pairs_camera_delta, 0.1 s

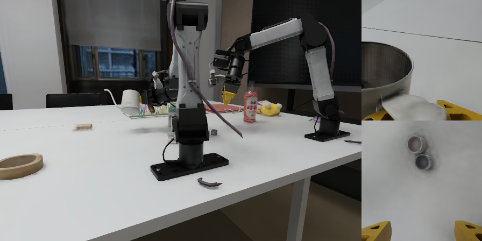R 191 -85 799, -30 94 -15, 11 19 98, 50. L -162 -83 851, -85 21 48, 50 9 86, 16. Camera 219, 0 -98 -21

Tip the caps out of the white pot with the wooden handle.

R: position x=-25 y=+22 z=-1 rotation rx=+10.0 ry=-7.9 rz=-5.8 grip=-1 | L: position x=-33 y=-19 z=+16 rotation rx=+13.9 ry=-7.1 rz=-0.4 grip=-15
